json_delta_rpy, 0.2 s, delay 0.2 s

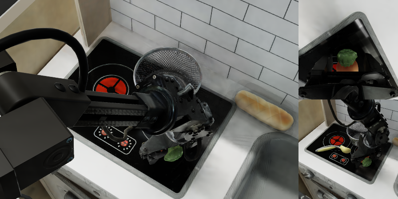R 256 -63 25, 10 17 -98, -82 57 2, 56. Camera 21 -168 606, 43 26 -86, 51 -86 0

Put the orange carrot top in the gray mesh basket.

{"arm": {"position": {"x": 0.5, "y": 0.1, "z": 0.0}, "grip": 1.00}}
